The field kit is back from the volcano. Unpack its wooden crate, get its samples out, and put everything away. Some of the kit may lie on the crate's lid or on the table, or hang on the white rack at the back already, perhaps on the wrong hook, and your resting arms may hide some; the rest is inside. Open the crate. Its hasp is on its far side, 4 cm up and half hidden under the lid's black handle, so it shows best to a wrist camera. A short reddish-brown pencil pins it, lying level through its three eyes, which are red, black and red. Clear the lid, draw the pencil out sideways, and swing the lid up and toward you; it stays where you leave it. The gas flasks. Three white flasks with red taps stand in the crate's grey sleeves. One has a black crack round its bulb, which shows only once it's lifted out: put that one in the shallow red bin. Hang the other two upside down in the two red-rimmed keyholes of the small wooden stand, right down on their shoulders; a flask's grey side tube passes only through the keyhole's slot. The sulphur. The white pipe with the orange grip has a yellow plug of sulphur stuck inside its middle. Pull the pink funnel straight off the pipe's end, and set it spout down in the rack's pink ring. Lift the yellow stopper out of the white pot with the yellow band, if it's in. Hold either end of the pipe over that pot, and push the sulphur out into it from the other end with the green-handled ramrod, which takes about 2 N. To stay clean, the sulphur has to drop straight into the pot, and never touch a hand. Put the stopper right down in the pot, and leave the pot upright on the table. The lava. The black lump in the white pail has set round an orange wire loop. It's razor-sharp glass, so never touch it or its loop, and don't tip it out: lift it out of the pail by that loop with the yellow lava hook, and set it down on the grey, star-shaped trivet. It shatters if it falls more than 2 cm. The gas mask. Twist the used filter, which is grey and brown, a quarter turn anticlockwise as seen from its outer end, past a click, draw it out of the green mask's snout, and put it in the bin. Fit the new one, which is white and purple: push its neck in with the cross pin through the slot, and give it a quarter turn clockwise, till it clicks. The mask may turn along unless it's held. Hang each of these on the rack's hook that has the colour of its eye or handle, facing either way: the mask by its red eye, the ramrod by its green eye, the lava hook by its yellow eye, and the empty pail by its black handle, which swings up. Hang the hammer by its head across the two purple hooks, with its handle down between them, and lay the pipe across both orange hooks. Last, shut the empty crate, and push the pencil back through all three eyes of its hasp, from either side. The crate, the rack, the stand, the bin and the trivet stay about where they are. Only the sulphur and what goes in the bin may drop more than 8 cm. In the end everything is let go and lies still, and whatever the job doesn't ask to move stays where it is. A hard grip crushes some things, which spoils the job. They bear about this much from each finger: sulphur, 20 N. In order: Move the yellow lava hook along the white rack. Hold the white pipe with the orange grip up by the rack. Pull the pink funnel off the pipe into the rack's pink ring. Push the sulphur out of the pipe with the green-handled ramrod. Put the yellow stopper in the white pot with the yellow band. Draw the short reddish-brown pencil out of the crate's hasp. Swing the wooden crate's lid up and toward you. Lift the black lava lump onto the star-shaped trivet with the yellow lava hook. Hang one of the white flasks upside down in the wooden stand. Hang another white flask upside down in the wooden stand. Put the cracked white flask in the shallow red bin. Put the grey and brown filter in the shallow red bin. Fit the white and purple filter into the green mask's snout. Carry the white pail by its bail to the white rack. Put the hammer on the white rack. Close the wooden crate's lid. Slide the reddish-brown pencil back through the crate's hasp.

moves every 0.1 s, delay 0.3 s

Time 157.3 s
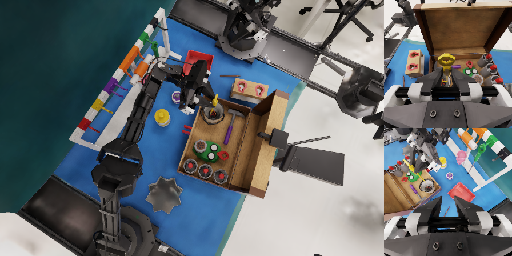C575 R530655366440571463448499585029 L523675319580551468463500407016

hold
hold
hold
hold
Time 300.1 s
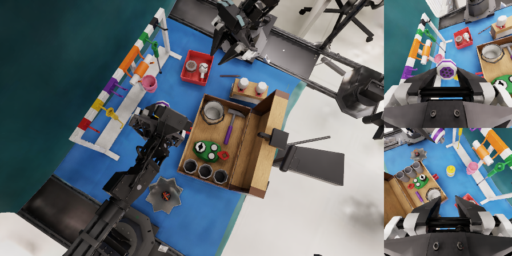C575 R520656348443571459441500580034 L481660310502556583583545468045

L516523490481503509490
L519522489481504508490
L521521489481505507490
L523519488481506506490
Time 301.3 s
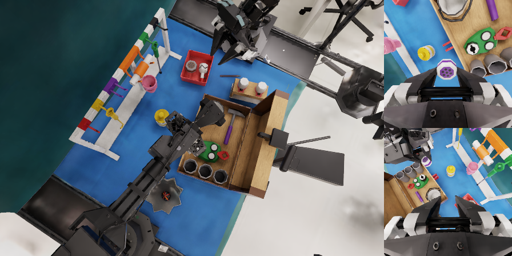C575 R520656348443571459441500580034 L496688297489597522563524426045

L530515487482512498490
L525522490487510498490
L520528493491507498490
L512518497496504498490
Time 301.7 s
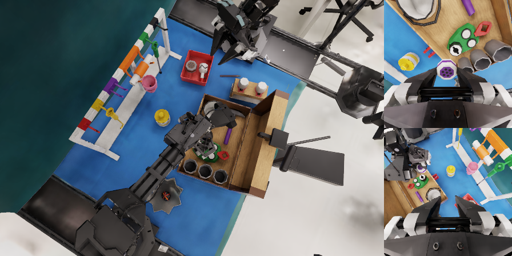C575 R520656348443571459441500580034 L506695292490600498553504415045

L507505500
L505497502
L504496501
L504496501
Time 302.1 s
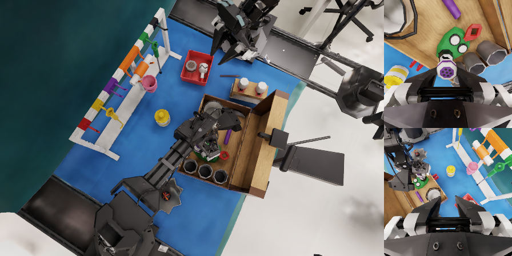C575 R520656348443571459441500580034 L511704289492599486547492412045

L503496501
L502496501
L501497501
L500497501
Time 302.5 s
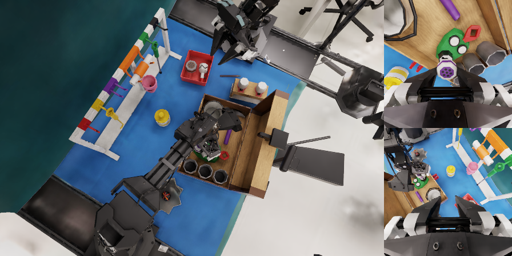C575 R520656348443571459441500580034 L511704290492599487547492412045

L501497500
L500498500
L500498500
hold
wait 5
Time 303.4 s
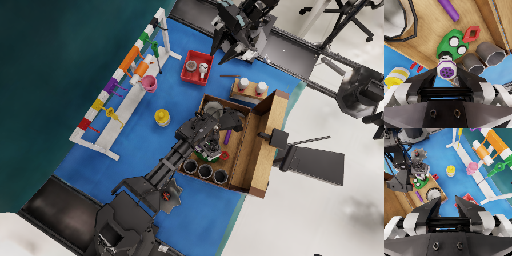C575 R520656348443571459441500580034 L512703290492599488546493411045

hold
L500502500
L500504501501500499490
L500507501
L499508500
L499506499
L498505498
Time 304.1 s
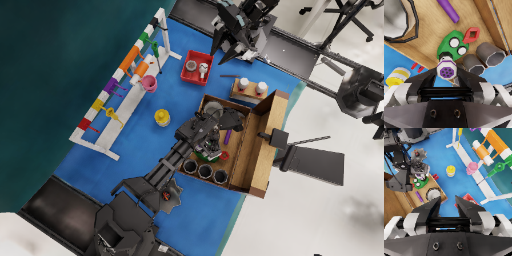C575 R520656348443571459441500580034 L512703290493599489546493411045

L498505498
L498505498
L499505499
L499505499
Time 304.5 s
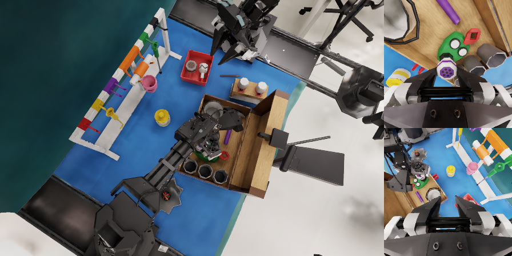C575 R520656348443571459441500580034 L512704291494599490545494411045

L500505500
L500506501
L500505501
L501505501
L500506501502500498490
L500508500505500496490
L498508498506500495490
L498505498507500494490
L498506498505500495490
L499508498504500497490
L498511498503500498490
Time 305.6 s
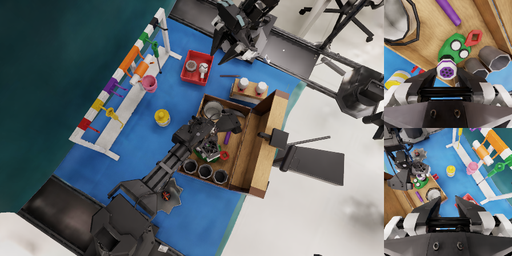C575 R520656348443571459441500580034 L512706291498600494545496411045

L498511498503500498490
L499506498
L499503498
L499503498
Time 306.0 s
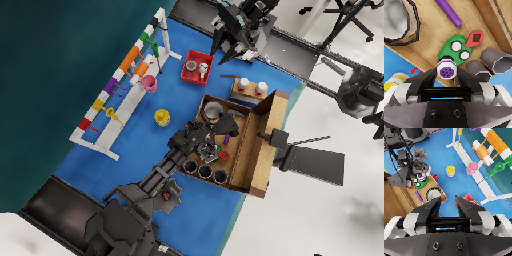C575 R520656348443571459441500580034 L512708291503600501545499411045

L499503498
L499503498
L499503498
L499503498
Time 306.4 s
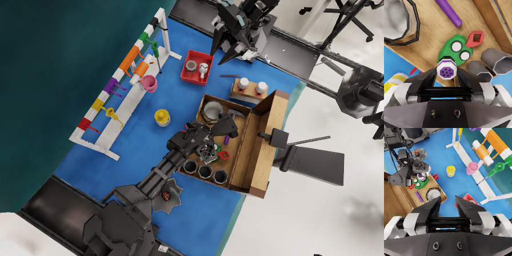C575 R520656348443571459441500580034 L512709291504600502545500411045

L499503498
L498503498
L499503498
L499503499
L499503499
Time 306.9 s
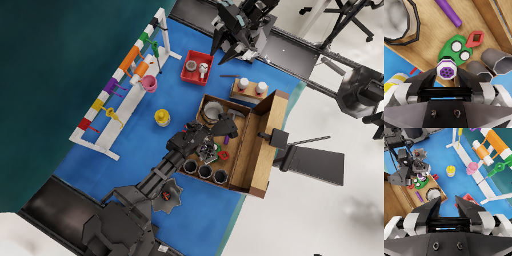C575 R520656348443571459441500580034 L512709291504600503545501411045

L499503499
L499504498499508501490
L499505498499516501490
L499505500499519501490
L498507500499520501490
L498508500499520501490
L498509501499521501490
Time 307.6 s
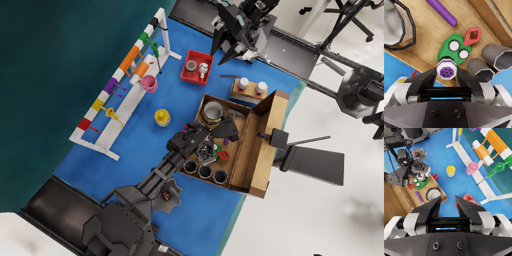C575 R520656348443571459441500580034 L512709290504600503536501407045

L498508500499521501490
L498508501499520501490
L497508500499520501490
L498508501499520501490
